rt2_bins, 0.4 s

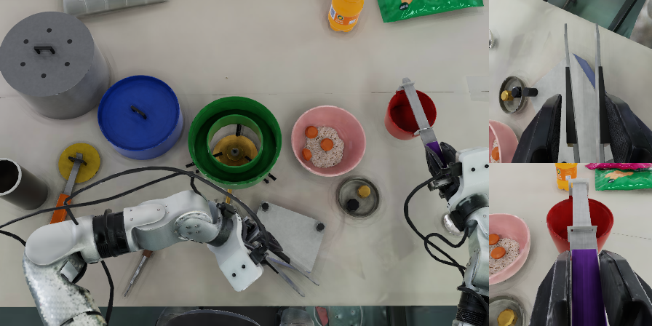R 384 -299 133, 87 33 -36, 35 -94 1, 20. L 194 -45 96, -15 -70 -69, -60 62 -50, 28. Camera 93 -16 923, 29 3 -96, 10 -99 0

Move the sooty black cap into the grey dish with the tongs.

0 128 128 128 128 128 128 255 121 155 112 124 176 160 168
